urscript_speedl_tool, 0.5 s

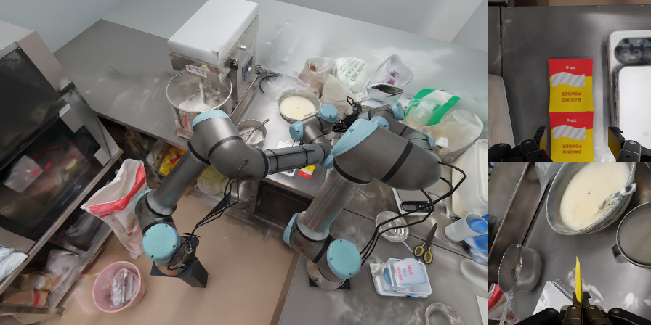R 401 944 770, -67 70 26, 74 66 12, 3. L 340 1035 680, 1 100 1, -91 1 42, 71. Camera 1873, 1 85 52, 100 -1 0

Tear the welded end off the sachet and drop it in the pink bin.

speedl(in_tool([0.009, -0.108, -0.029, 0.06, -0.03, -0.31]), a=5) # right
rq_move(255) # right
speedl(in_tool([0.054, 0.121, -0.123, 0.15, -0.24, 0.36]), a=5) # left
rq_move(87) # left
